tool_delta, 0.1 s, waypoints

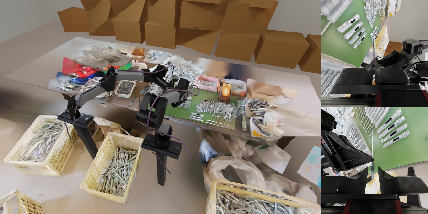R 73 745 794, 2 71 70, 53 58 -61, 32. L 90 743 828, 80 43 -42, 31 -89 -33, 3. Camera 839, 0 71 71, 100 0 0

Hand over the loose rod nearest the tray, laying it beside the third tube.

R499501499500499500499 L499497501500499499497
